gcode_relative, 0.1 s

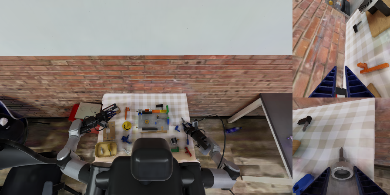R 404 -352 21, 79 35 -50, 27 -93 -23, 48. L 447 242 179, 44 -88 -18, -53 -9 -84, 18. Camera 25 -4 1296, 45 0 -89, -1 -100 0

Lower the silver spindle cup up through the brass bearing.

T1 G91 G1 X0.4 Y0.2 Z0.2 A0.0 B0.0 C0.0 S26.0
T2 G91 G1 X0.0 Y0.0 Z0.0 A0.0 B0.0 C0.0 S16.7
